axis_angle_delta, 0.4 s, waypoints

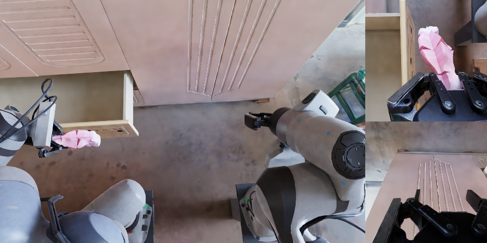R 247 -202 805, 50 1 -86, -1 100 0, 88. L 254 462 622, -1 -29 -96, -100 1 1, 32. Camera 31 47 1445, 31 -1 -95, -7 -100 -1

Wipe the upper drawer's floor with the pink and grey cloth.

right gripper: 8.8
left position: 9.9 0.8 0.9; rotation: -0.63 -0.41 0.66 1.2; gripper: 0.0
